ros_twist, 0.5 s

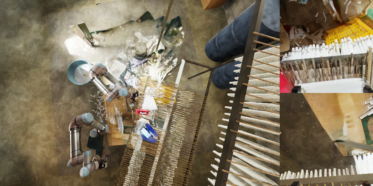R 375 -411 425, 50 -2 -87, 1 100 -2, 88. L 378 410 423, 49 1 -87, -1 100 1, 88. Camera 410 420 1510, -3 6 -100, 91 42 0

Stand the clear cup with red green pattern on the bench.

right_twist: {linear: {x: 0.000, y: 0.000, z: 0.000}, angular: {x: 0.00, y: 0.00, z: 0.00}}
right_gripper: {position: 0.088}
left_twist: {linear: {x: 0.146, y: 0.106, z: 0.070}, angular: {x: -0.02, y: 0.06, z: 0.30}}
left_gripper: {position: 0.088}
